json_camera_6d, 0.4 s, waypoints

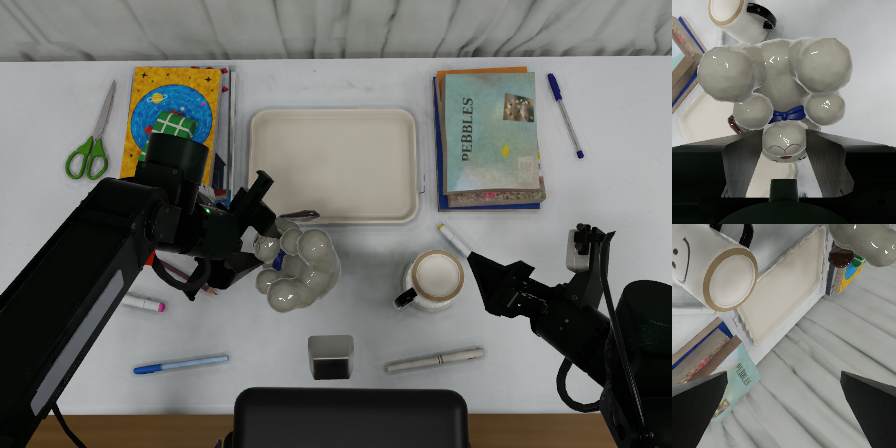R 182 53 665, -53 -49 70, -67 -27 -69, 84. L -86 29 733, 52 17 84, -58 79 19, 37. Camera 843, -1 -26 -97
{"right": {"position": [0.182, 0.053, 0.665], "rotation": [-0.524, 0.831, 0.185, -0.668, -0.267, -0.694], "gripper": 0.084}, "left": {"position": [-0.086, 0.029, 0.733], "rotation": [0.632, 0.586, -0.508, -0.578, 0.792, 0.195], "gripper": 0.037}}

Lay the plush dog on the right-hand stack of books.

{"right": {"position": [0.127, 0.036, 0.672], "rotation": [-0.441, 0.788, -0.429, -0.315, -0.584, -0.748], "gripper": 0.084}, "left": {"position": [-0.050, 0.012, 0.724], "rotation": [0.379, 0.503, -0.777, -0.191, 0.864, 0.467], "gripper": 0.000}}
